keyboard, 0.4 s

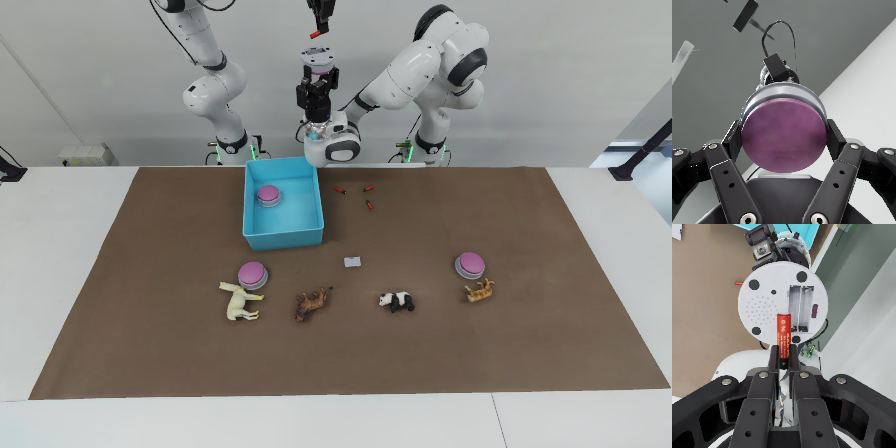R -24 336 808, 14 99 6, -44 0 90, 9. L -36 413 800, 3 -100 -2, 63 1 78, 79. Camera 891, 2 81 58, 100 -2 0

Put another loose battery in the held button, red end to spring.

R> a1 f17 w3 x9 L> w1 x40
